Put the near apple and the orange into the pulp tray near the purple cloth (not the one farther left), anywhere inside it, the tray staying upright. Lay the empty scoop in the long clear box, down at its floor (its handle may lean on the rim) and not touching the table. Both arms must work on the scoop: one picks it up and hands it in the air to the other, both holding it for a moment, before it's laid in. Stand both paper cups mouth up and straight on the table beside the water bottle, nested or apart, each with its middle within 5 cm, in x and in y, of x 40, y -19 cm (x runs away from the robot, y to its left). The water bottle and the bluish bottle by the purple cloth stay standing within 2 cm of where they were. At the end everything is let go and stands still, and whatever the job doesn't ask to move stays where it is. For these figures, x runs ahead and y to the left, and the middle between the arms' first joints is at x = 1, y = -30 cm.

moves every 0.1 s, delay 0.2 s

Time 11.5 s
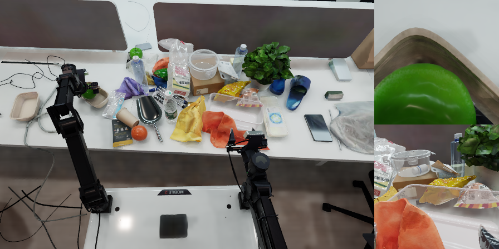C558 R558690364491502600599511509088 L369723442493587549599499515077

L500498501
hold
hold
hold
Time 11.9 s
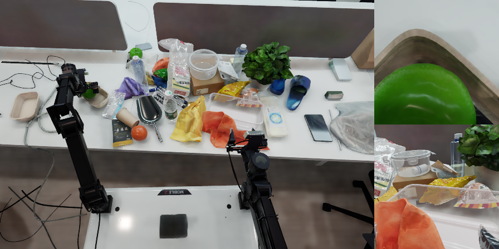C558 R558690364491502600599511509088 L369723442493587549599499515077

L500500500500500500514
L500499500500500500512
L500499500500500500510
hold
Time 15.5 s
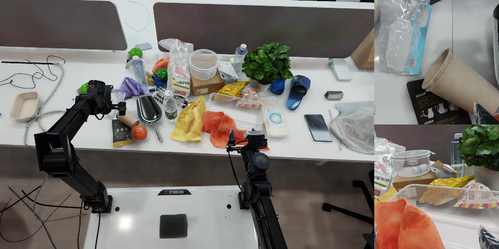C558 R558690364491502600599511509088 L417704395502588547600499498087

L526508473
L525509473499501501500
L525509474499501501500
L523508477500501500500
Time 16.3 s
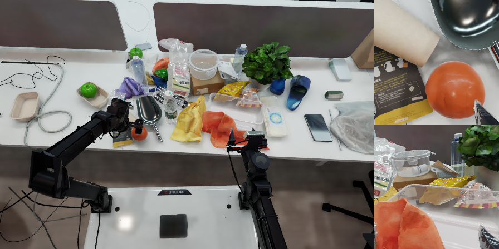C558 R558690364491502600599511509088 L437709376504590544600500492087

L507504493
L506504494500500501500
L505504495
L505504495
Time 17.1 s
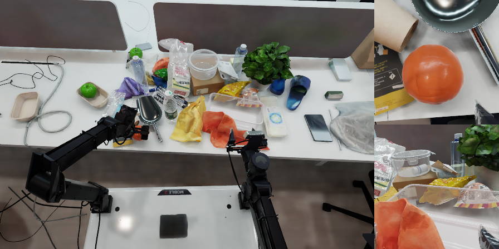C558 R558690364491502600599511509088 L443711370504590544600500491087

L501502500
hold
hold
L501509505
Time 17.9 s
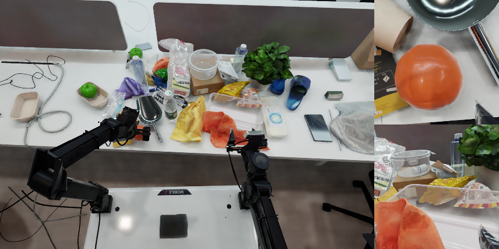C558 R558690364491502600599511509088 L444715371504590543600500490087

L502513509
L502510506
L502509504
L501508504
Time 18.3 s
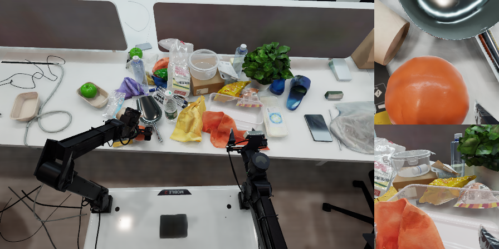C558 R558690364491502600599511509088 L444721375504590544600500491087

L501508504
L501508504
L501508504
L501507503
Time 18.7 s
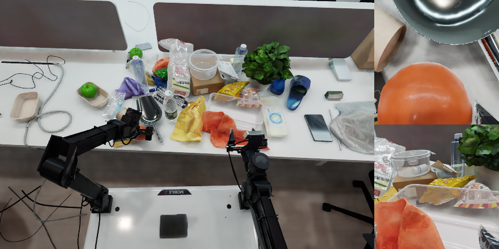C558 R558690364491502600599511509088 L445723376504590544600500491087

L501505502500500500460
L500503501500500500460
L499502500500500500460
L499501500500500500460
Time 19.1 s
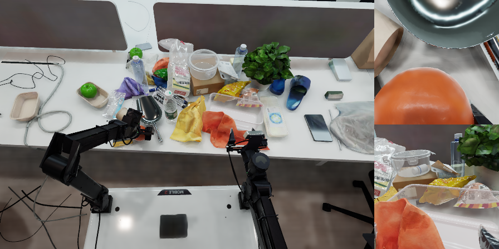C558 R558690364491502600599511509088 L445725377504590544600500490073

L500501500500500500460
L500501500500500500460
hold
hold
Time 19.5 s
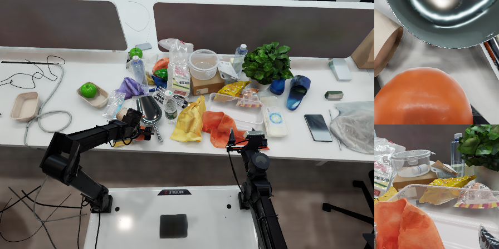C558 R558690364491502600599511509088 L445725377504590544600500490073

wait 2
L500491499
L500481498501499500490
L499462496502498500490
L499449497503496500490
L491445503504495501490
L482447509503494501490
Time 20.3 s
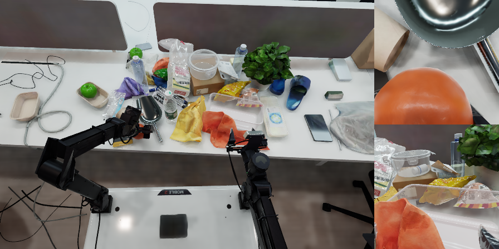C558 R558690364491502600599511509088 L445717377504589545600500492073

L473465516503494501490
L471480521503496501490
L472489523502498501490
L474492526502499500490
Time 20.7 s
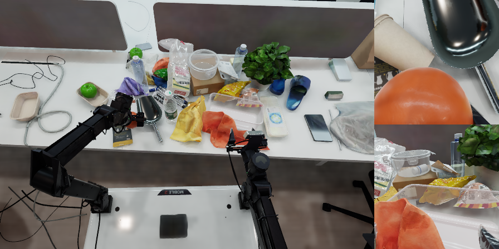C558 R558690364491502600599511509088 L438701382500587550600500500073

L475495528503499500490
L475497529504499500490
L486495520504500500490
L485494521504500500490
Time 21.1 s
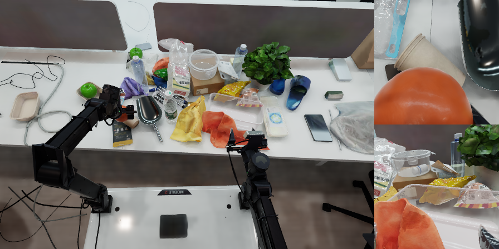C558 R558690364491502600599511509088 L427700390497587550600501504073

L481494525503499499490
L473495530504498500490
L484494520504500500490
L485494521504500500490
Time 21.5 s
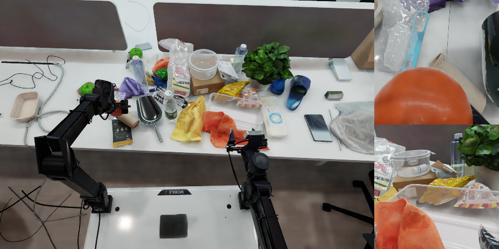C558 R558690364491502600599511509088 L419701398496586551600501507073

L481494525504499499490
L473495530504498500490
L483494520504499500490
L485494521504500500490
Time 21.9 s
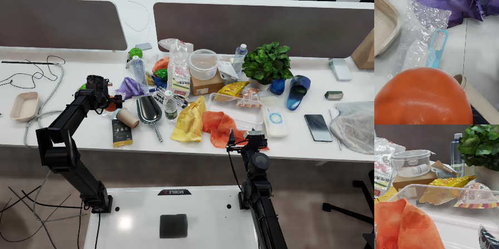C558 R558690364491502600599511509088 L410702405495585553600500509073

L481494526504500499490
L473495530504498500490
L483494519504499500490
L485494520504500500490
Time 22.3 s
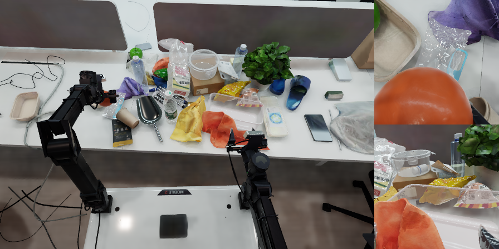C558 R558690364491502600599511509088 L402702413494584554599500512073

L481494526504500500490
L473496530504498500490
L482495519
L487503516500500500490
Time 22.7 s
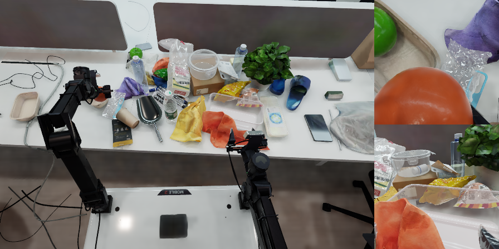C558 R558690364491502600599511509088 L394703421493582556599499514073

L486511519497500499490
L482519520496499499490
L487523511494499499490
L495521506494500499490
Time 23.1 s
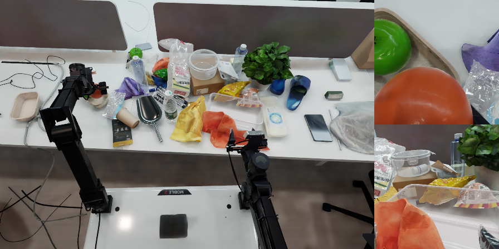C558 R558690364491502600599511509088 L387708428492584554599499516073

L500517503494501499490
L500513502495501499490
L500509502497501500490
L500506502498501500490
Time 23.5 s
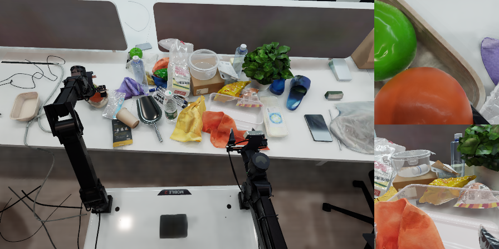C558 R558690364491502600599511509088 L383718430493588546598499518073

L501504502498501500490
L501503502
L501502501499500500490
L501503501498500499490
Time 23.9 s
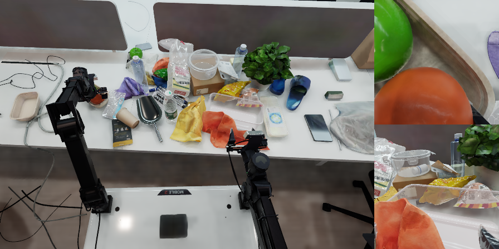C558 R558690364491502600599511509088 L383722430493590542599499517073

L502504501
L502502500
L502500500
L502499500
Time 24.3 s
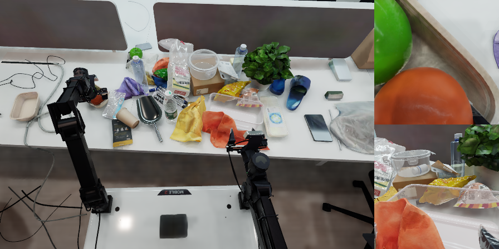C558 R558690364491502600599511509088 L383724430493591541598500517073

L502499500
L502499500
L502499500
L502499500
L502499500
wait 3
L501499499499500500514
L501499500499500500508
L500499500500500500506
L499502499
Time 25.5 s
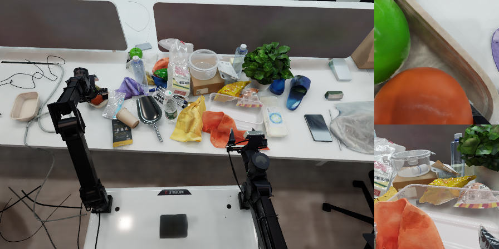C558 R558690364491502600599511509088 L384724430494591540599499517078

L499502499
hold
hold
hold
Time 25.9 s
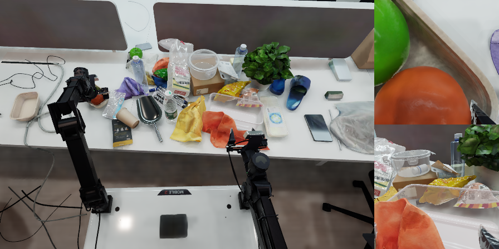C558 R558690364491502600599511509088 L384724430494591540599499517081

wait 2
L500490499501500500500
L500479498503500500500
L503460494506500500500
L506445494510500500500
L516455489511499501500
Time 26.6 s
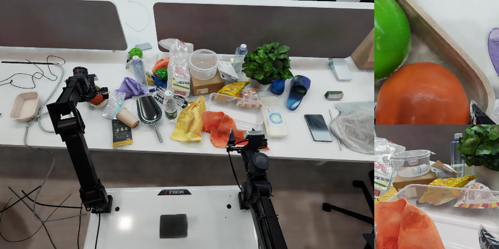C558 R558690364491502600599511509088 L384718429494591542599499517081

L524473484510498501500
L529485483509497502500
L517487493507497502500
L515488494508497502500
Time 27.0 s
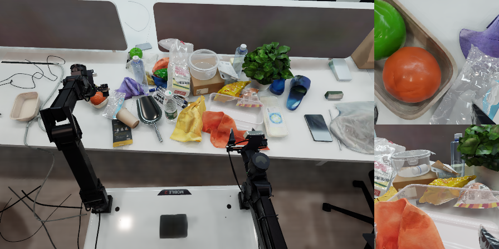C558 R558690364491502600599511509088 L391708423493586550598498517081

L520493487508496502500
L528493483508496503500
L520490493508497502500
L518491492508497502500
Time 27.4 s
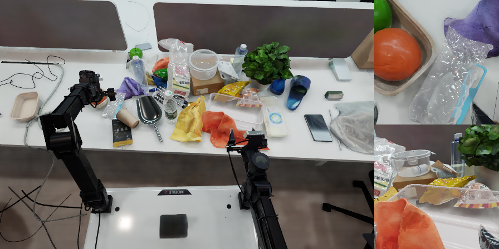C558 R558690364491502600599511509088 L400707416490583554598499520081

L521493487508496502500
L529493483509496502500
L519492492508497501500
L517492492508496501500
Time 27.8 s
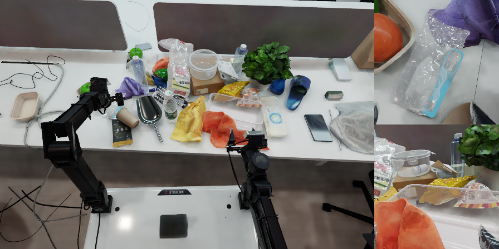C558 R558690364491502600599511509088 L412706409487579560598500522081

L521492487508495502500
L530493483508496502500
L519493490507496501500
L517493490508495501500
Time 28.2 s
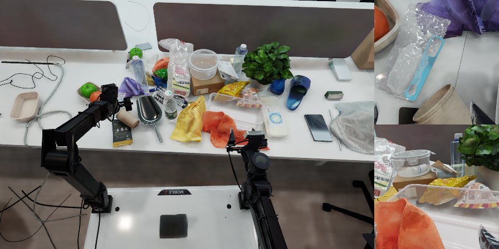C558 R558690364491502600599511509088 L420705404484575564597501524081

L521493486509495502500
L529493483509496502500
L518493490507496501500
L517493490507495500500
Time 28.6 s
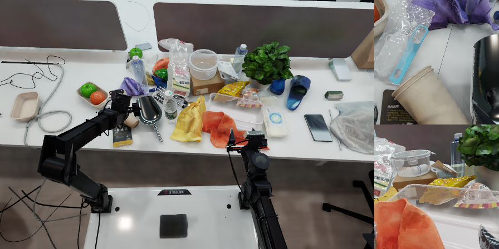C558 R558690364491502600599511509088 L429705397480571568597502526081

L522493486508494501500
L529493481509495501500
L517494488507495501500
L516497487506495501500
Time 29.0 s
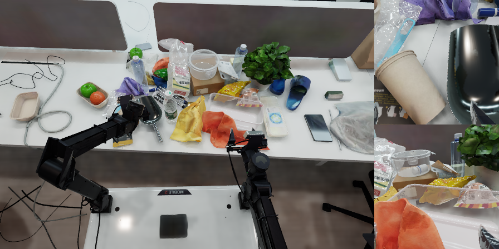C558 R558690364491502600599511509088 L441704391477565573596502529081

L521499484507495501500
L527502479507495502500
L516500487506495502500
L515503488506495501460
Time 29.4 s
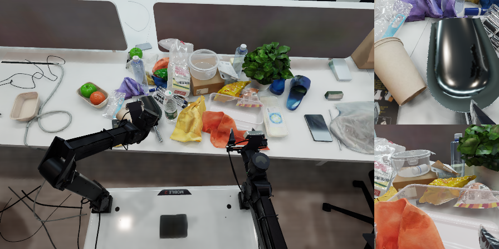C558 R558690364491502600599511509088 L449705385475560576595501531081

L520507486508495501460
L526511482508496502471
L516505489507496501490
L512506492507495500500
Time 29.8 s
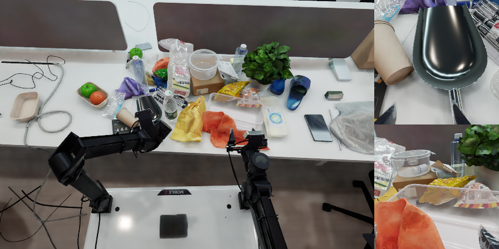C558 R558690364491502600599511509088 L457709379471555578594502533044

L512509492507495501500
L514512490506497501500
L511509493506497501500
L508505496506497500500
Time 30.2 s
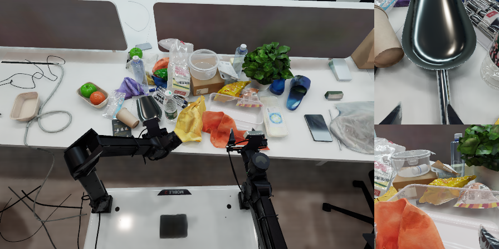C558 R558690364491502600599511509088 L463714375468551580593502536038

L506503497505498501500
L505502498504498501500
L504501498504498501500
L503501499504498501500
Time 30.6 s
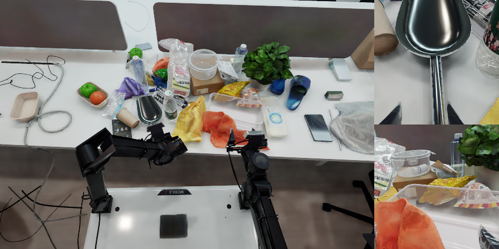C558 R558690364491502600599511509088 L467718372467549581593500538038

L503501499504499501500
L504501499504499502500
L503500499504499501500
L501498500504499501500
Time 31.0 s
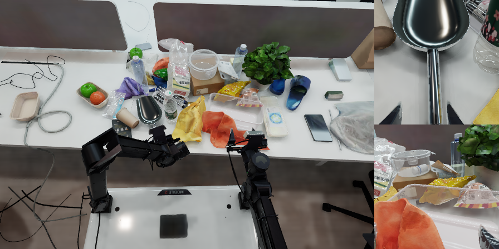C558 R558690364491502600599511509088 L469720371466548581592500538038

L500496501503499501500
L499496502503499502500
L499496502503499502500
L499496502503499502500
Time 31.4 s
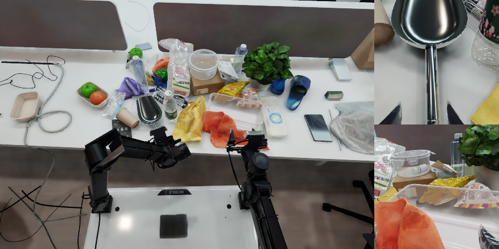C558 R558690364491502600599511509088 L469721371466547582592500539038

L500496502503499501500
L500497501
hold
hold
